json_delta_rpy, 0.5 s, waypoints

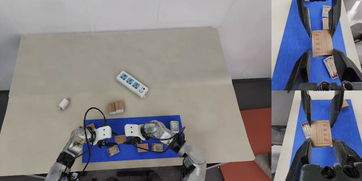R 283 58 75, -9 76 -64, 99 11 -1, 36. L 278 100 79, 4 -78 -62, -100 -6 1, 37. Camera 60 19 1020, 44 -1 -90, 0 -100 1

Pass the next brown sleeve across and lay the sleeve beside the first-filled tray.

{"right": {"position": {"x": 0.2, "y": -0.2, "z": -0.3}, "rotation": {"roll": 0.0, "pitch": 0.0, "yaw": -0.1}, "grip": 0.43}, "left": {"position": {"x": -0.6, "y": 11.0, "z": 4.9}, "grip": 0.61}}
